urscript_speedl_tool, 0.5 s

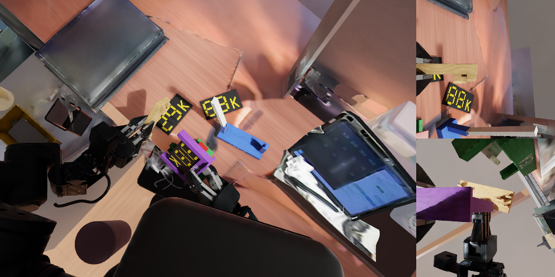R -27 720 68, -61 -29 74, -57 -49 -66, 34. L -154 717 182, 56 47 68, 74 8 -67, 13. Camera 853, 0 98 20, 100 0 0

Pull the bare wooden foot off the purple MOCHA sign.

speedl(in_tool([0.000, 0.000, 0.000, 0.00, 0.00, 0.00]), a=5) # right
rq_move(255) # right
speedl(in_tool([-0.039, -0.128, 0.134, 0.13, -1.10, -0.36]), a=5) # left
rq_move(255) # left
